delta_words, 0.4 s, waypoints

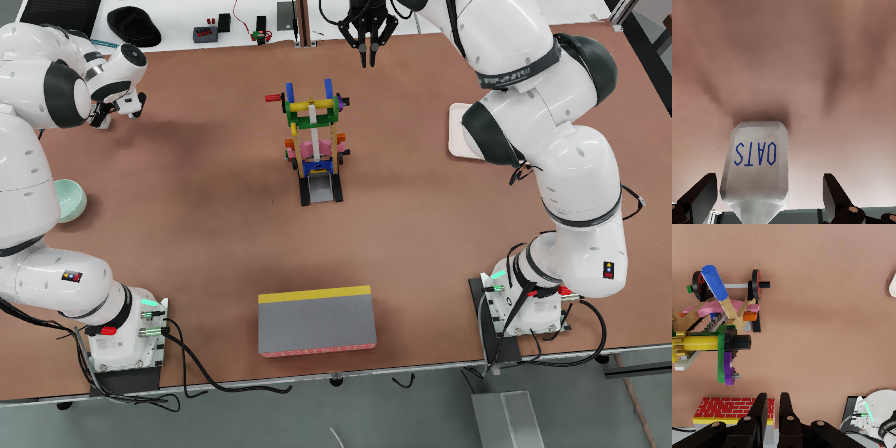R 64 639 704, 4 93 -37, 99 0 12, 14. L -790 988 855, -70 72 3, -6 -1 -100, 86. Camera 1050, -1 91 42, 100 1 0

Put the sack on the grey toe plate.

R right 0 open 1 L left 12 down 15 away 12 cw 1 tipleft 1 close 1
